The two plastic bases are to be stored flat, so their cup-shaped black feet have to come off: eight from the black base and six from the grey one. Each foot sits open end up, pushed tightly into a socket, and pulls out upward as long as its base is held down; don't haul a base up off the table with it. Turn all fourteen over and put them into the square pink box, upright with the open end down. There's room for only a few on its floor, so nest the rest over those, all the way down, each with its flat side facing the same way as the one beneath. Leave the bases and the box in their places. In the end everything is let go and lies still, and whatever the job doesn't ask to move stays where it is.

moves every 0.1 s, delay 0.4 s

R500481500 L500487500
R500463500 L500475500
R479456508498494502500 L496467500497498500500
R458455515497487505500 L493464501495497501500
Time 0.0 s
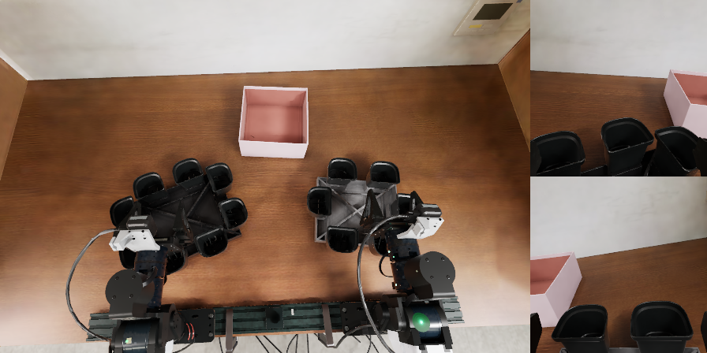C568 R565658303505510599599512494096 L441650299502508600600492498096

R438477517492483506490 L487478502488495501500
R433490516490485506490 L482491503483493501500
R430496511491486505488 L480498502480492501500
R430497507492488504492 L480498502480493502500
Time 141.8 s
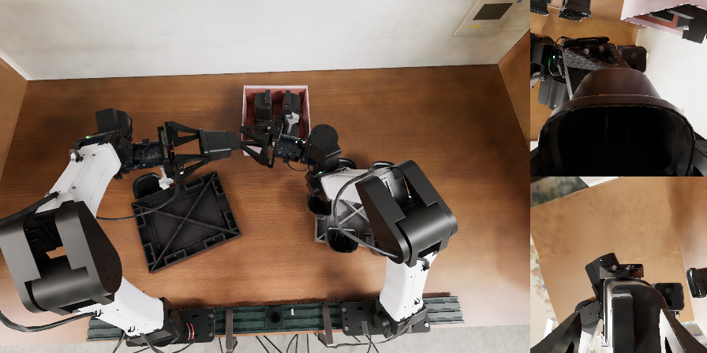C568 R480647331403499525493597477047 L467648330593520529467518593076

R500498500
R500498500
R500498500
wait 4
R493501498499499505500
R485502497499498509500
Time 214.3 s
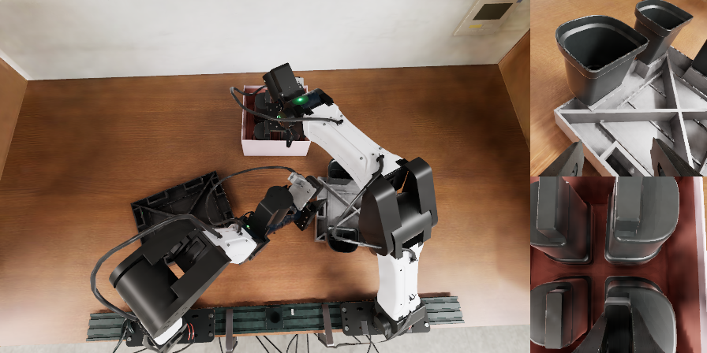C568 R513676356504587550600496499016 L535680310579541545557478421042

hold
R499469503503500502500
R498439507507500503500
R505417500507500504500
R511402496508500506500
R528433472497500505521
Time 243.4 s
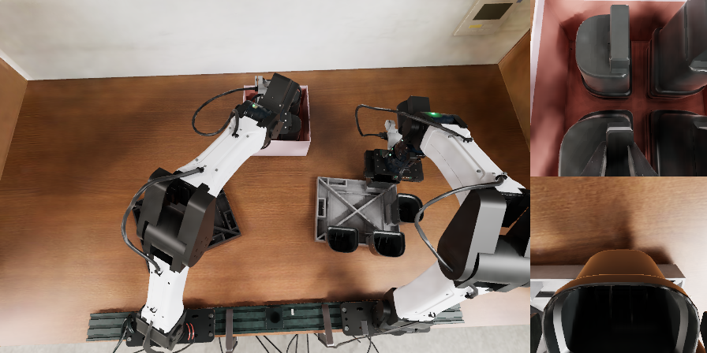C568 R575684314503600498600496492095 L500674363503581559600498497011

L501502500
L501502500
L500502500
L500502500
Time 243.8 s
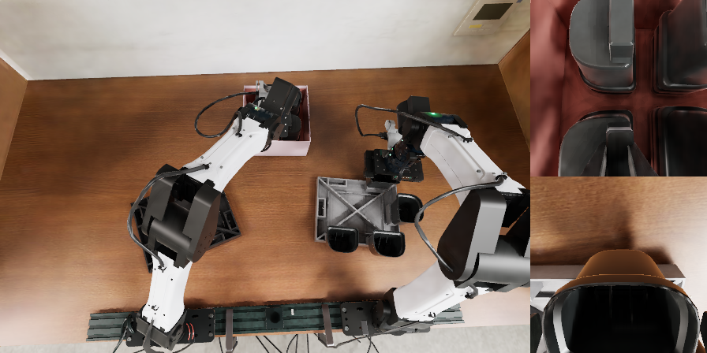C568 R575684314503600498600496492095 L500677363502582557600499497011

L500500500
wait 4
L500500499500500500530
L500500499500500500530
L500500499500500500520
L499497500
L500497500
L500497499
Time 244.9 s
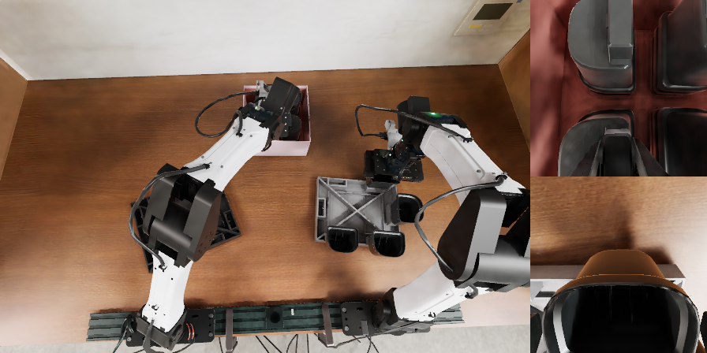C568 R575684314503600498600496492095 L500678363502582557600499497029

L502461502504500498500
L503425505507500496500
L507412506507500495500
L510411505506501495500
L524436478500505490500
L541462456495509484500
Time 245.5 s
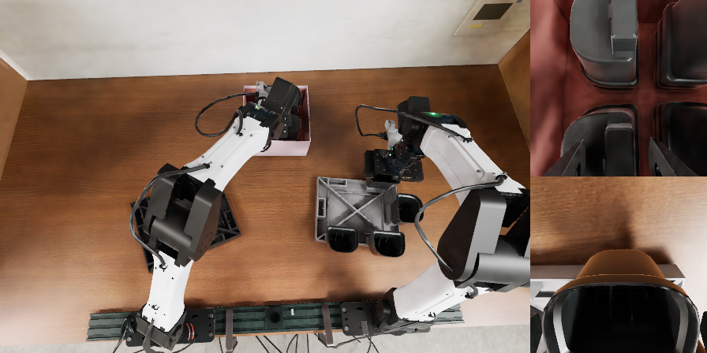C568 R575684314503600498600496492095 L499677362501584555600501497039

L553493437489512482494
L556505430487513480494
L549512429487512480489
L541516428486510481492
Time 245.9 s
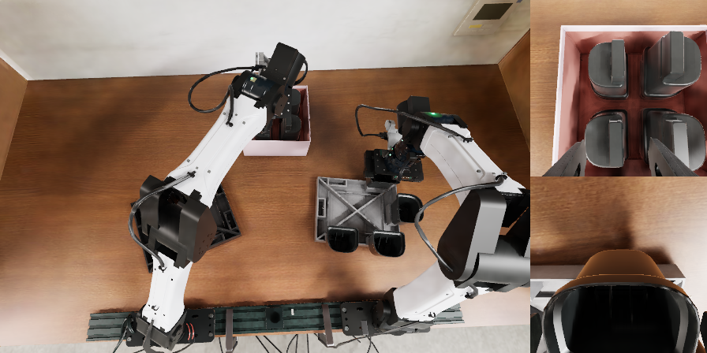C568 R575684314503600498600496492095 L502655361505583555600498495039

L536518425484510483491
L535518424482511484495
L537528425478512487492
L538538426475512489494
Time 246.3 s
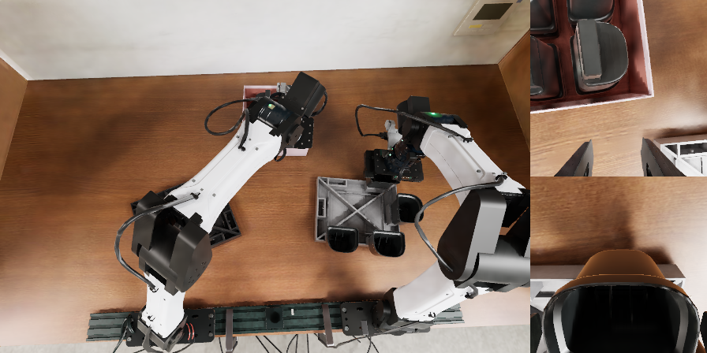C568 R575684314503600498600496492095 L517662340524588540597481484029

L552536447476514492492
L563535467476515495495
L560540483480513497500
L551539490485511497500
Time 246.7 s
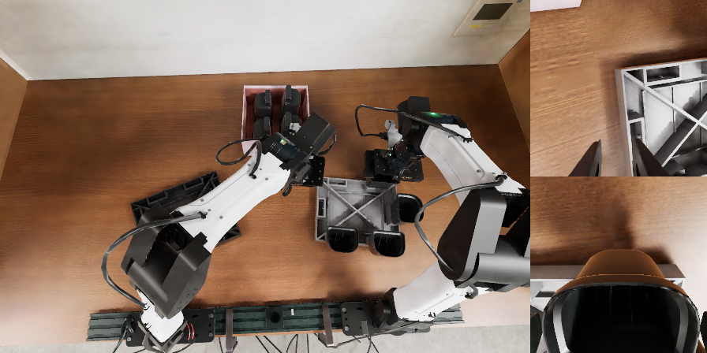C568 R575684314503600498600496492095 L527673316537591518592467478019

R500500500500500500494 L528537490490508498500
R500500500500500500494 L512537489493505498500
R500500500500500500488 L500527489496503500500
R500500500500500500488 L496520489497503502500
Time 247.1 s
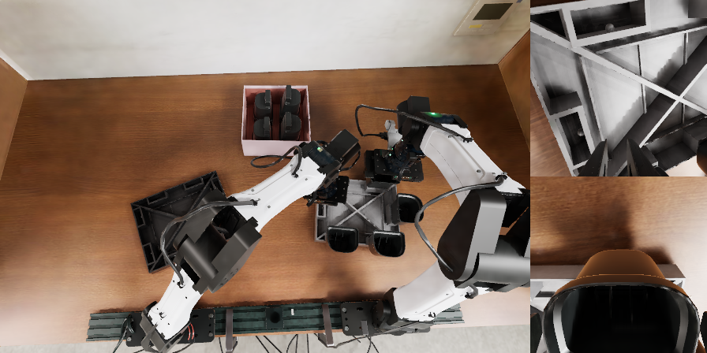C568 R575684314503600498600496492095 L544688306539592491588460476013

R500500500500500500488 L491522488496503504500
R500500500500500500488 L488526487496502506500
R500500500500500500488 L474549481493502513500
R500500500500500500488 L459574474490501521500
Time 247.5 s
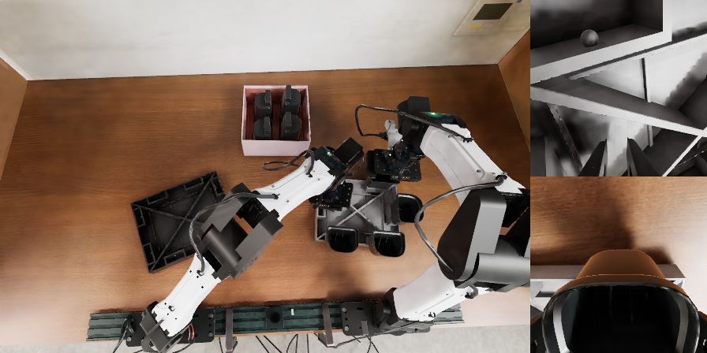C568 R575684314503600498600496492082 L548698304538591484588459475013

R500500500500500500494 L460572474490501520500
R500500500500500500494 L462569475491501519500
R500500500500500500494 L463569476491501519500
R500500500500500500504 L462569475491501519500
